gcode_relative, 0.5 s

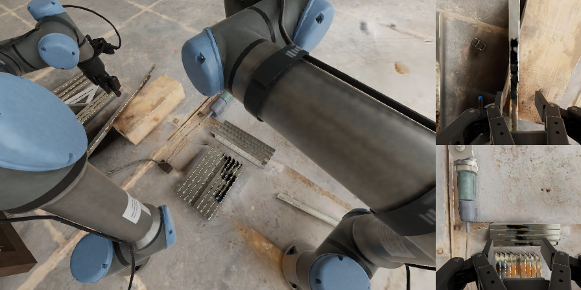R 501 -71 318, 17 -10 -98, -53 -85 -1, 64. L 565 462 198, 1 -1 -100, -27 -96 0, 46. Camera 77 -38 734, 45 8 -89, 8 -100 -5

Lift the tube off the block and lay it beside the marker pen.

T1 G91 G1 X52.8 Y124.2 Z-42.4 A3.9 B6.1 C-12.6 S54.4
T2 G91 G1 X1.2 Y-0.4 Z-1.5 A0.2 B0.3 C0.1 S45.8
